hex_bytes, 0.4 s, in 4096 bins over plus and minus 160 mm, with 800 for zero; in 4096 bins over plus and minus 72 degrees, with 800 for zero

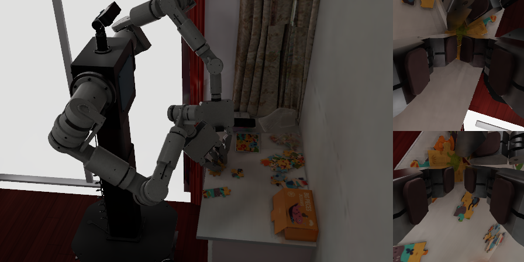R 114 1263 1569, 46 83 32, 69 -56 45, 27. L 105 1264 1611, 6 94 -34, -98 -1 -18, 21. Camera 1284, 0 56 83, 100 0 0

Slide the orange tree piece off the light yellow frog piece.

800800800800800800BC48047F6851800800800CD1
